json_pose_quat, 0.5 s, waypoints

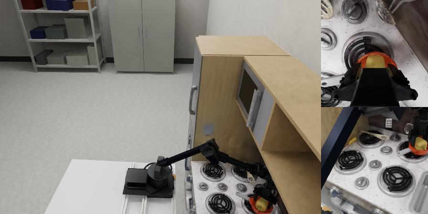R 466 -73 57, 1 0 -100, 78 -63 0, 52. Camera 36 -755 970, -3 85 -53, 100 4 0
{"arm": {"position": [0.466, -0.073, 0.057], "rotation": [0.001, -0.903, -0.430, -0.004], "gripper": 0.052}}

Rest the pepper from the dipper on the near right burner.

{"arm": {"position": [0.463, -0.076, 0.046], "rotation": [-0.001, -0.901, -0.433, 0.000], "gripper": 0.051}}
